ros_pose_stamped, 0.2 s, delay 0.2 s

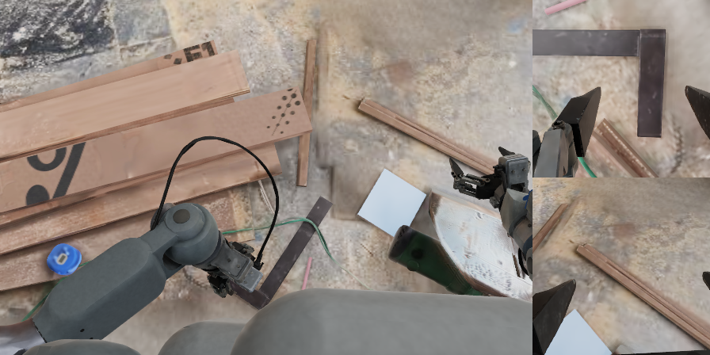R 424 -340 232, 79 19 -58, 26 -96 4, 101. L 164 111 116, -16 -27 -95, -88 48 1, 67. Camera 101 59 1191, 25 1 -97, 5 -100 0
right_pose: {position: {x: 0.4244, y: -0.3402, z: 0.2320}, orientation: {x: -0.880, y: -0.127, z: -0.455, w: 0.045}}
right_gripper: {position: 0.1014}
left_pose: {position: {x: 0.1638, y: 0.1115, z: 0.1159}, orientation: {x: 0.506, y: -0.848, z: 0.075, w: 0.137}}
left_gripper: {position: 0.0671}

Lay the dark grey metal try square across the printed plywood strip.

left_pose: {position: {x: 0.1536, y: 0.1136, z: 0.0869}, orientation: {x: 0.498, y: -0.853, z: 0.077, w: 0.135}}
left_gripper: {position: 0.0676}
